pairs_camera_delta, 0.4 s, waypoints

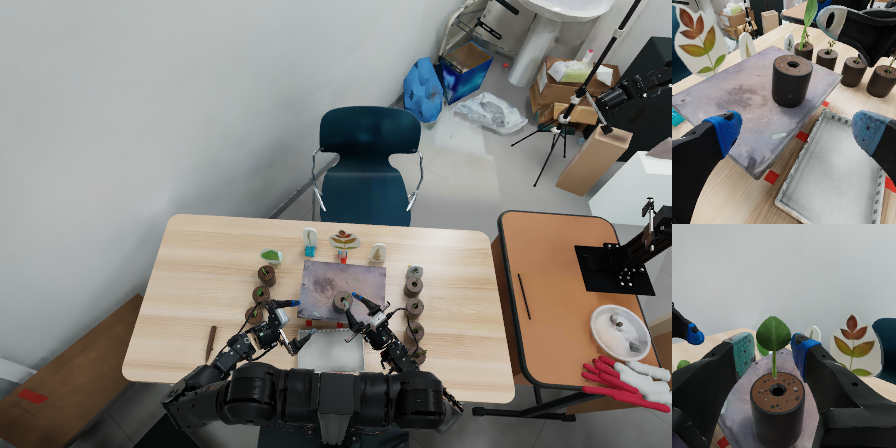R 38 211 1152, -63 -76 13, 75 -56 35, 27. L -86 264 1157, 83 -31 47, 52 74 -43, 87. Camera 1309, 2 -52 -85

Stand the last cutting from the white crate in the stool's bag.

R: position x=+3 y=-2 z=+4 rotation rx=+1.4 ry=-2.4 rz=+2.4 grip=-3 | L: position x=+4 y=+2 z=+0 rotation rx=+0.1 ry=+0.4 rz=+0.2 grip=+1
